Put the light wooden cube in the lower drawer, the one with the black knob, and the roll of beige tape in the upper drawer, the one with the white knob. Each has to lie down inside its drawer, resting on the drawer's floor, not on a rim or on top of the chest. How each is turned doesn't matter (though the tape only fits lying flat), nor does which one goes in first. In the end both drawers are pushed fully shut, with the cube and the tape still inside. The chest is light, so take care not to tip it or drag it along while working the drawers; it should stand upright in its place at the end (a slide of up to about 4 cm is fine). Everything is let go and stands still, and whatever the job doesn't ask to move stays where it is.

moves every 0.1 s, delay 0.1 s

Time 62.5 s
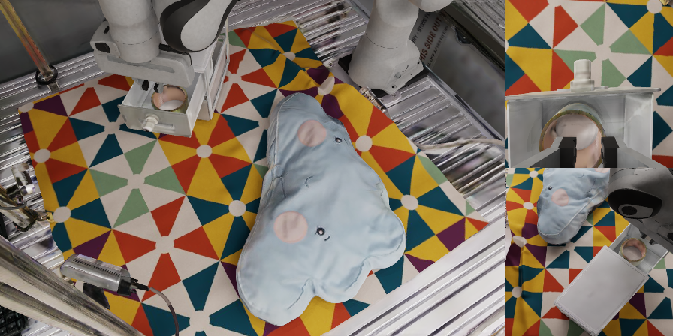C559 R445662397499600500402499522019e543557441

R531505454
R525506463
R516518480
R509528491
R504532505
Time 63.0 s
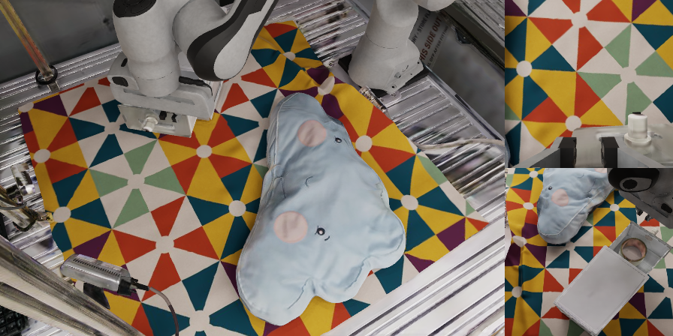C559 R456665381500600500402500521019e546558436

R501532513
R502523526
R503513537
R505506547
R508500553
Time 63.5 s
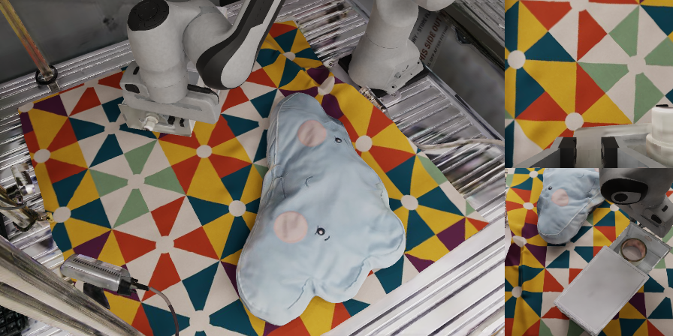C559 R458674386500600501403500523019e544558436

R511498557
R513497559
R512497552
R511496545
R509496535
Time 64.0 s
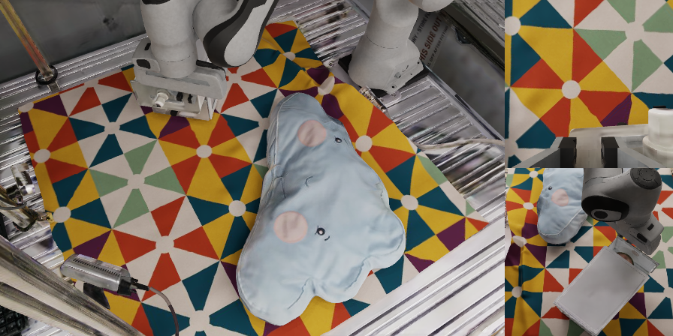C559 R461674404500600502403500523019e548554442

R507496528
R506497524498498500500
R505497522498498500500
R504498517
R503497512
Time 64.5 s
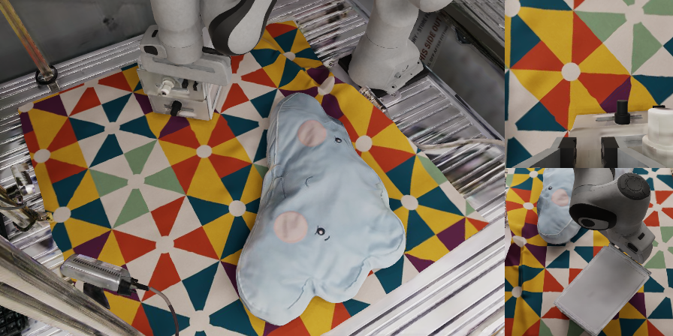C559 R463674413500600502403499522019e551552445

R502497508
R501498506
R501498506
R500498505
R500498505
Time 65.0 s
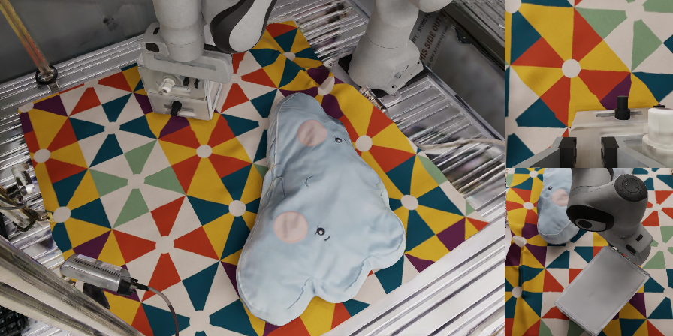C559 R464674414500600502402499522019e551552446

R500498504
R500499502
hold
hold
hold
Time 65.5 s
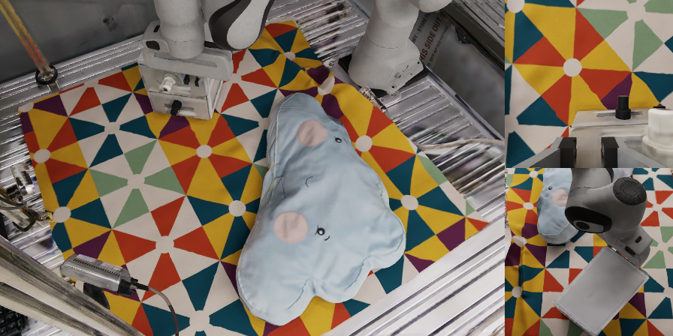C559 R464674415500600500402500521019e552551446

hold
R499490494500500500532
R499480487500500500532
R497461484500500500519
R496447481
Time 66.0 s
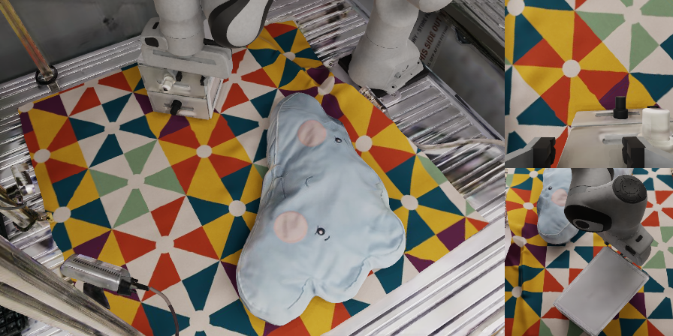C559 R463671415499600500402499521052e554550447

R495441479
R495443479
R496457481
R497470484
R498487486501501497500
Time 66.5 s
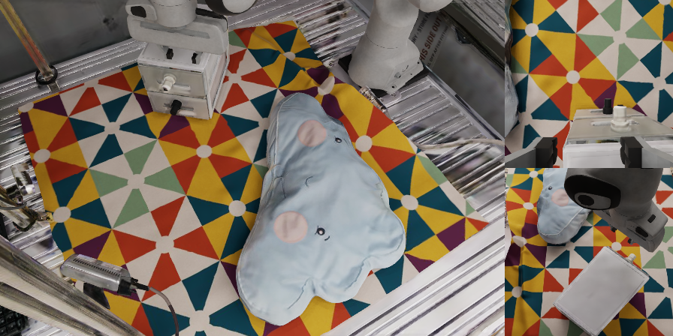C559 R461650412498600499402498520048e562546450

R499497487501501497500
R499502488501501497500
R499503488
R499503488
R498503488
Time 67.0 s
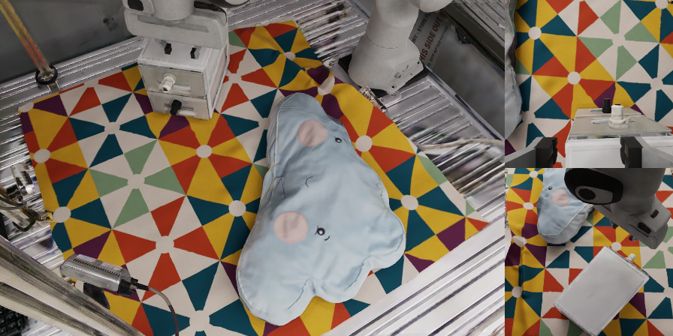C559 R461647411499600499402499520048e564546450

R497503489
R496504492
R496504495
R497504499
R498502501
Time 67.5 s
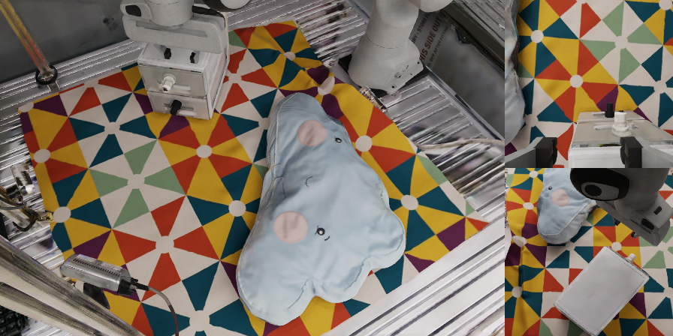C559 R461648408500600500402501520048e562547449

hold
R500498502
R501497502
R501498502
R501498502
R502498502
R502498502
R502498502
R501498502
R501498502
R501499502
R501499502
R501500502
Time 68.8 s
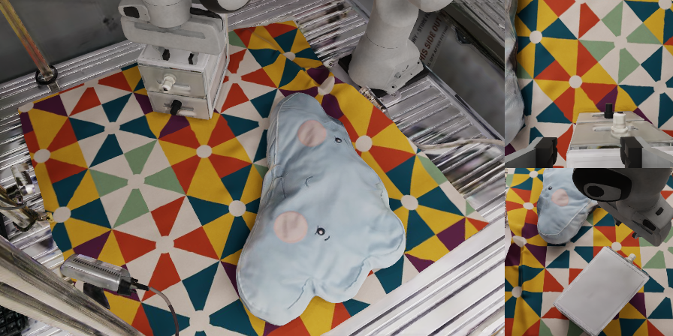C559 R461648408501600500402501521048e561547449

R501500502
R502501501
R502501501
R502501501
hold
hold
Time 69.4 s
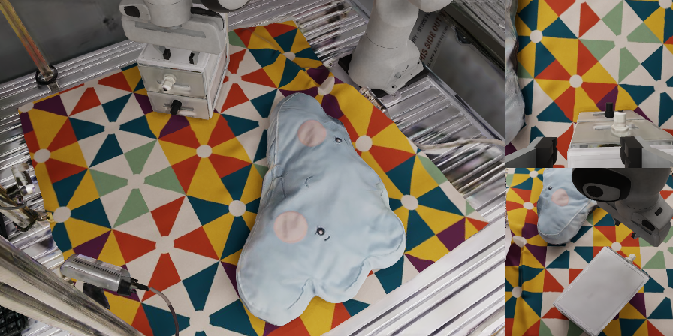C559 R461648408501600500402501521048e562547449

done
